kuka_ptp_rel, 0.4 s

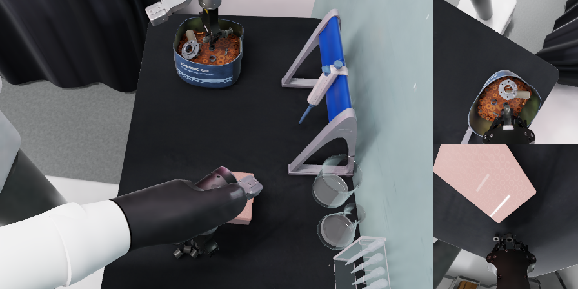R joints 93 2 -132 -51 105 68 13, 469 -86 41, -11 -11 -99, 73 -68 0, 19. L joints -109 60 132 -74 13 -42 -60, 427 465 120, -1 10 -99, -54 84 10, 16. Camera 533 -286 888, -6 48 -88, 99 12 0

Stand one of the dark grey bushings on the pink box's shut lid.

R: PTP_REL {A1 0.16, A2 0.16, A3 0.03, A4 -0.24, A5 0.19, A6 -0.17, A7 0.00}
R: GRIP(0.0)
L: PTP_REL {A1 4.69, A2 3.11, A3 -7.49, A4 0.19, A5 34.62, A6 -17.82, A7 21.86}
L: GRIP(0.0)
